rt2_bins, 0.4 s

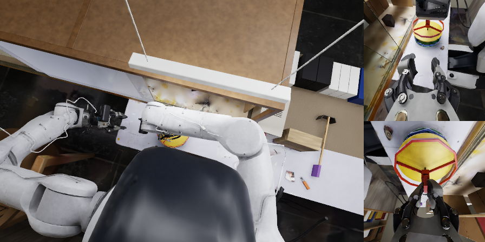R 292 73 105, 2 -20 -98, 100 10 0, 8. L 265 296 117, 19 -91 -38, -98 -20 0, 37. Camera 183 0 1027, 17 4 -98, 25 -97 0

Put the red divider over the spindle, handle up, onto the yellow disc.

0 128 128 127 128 128 128 255 128 128 128 128 128 128 177
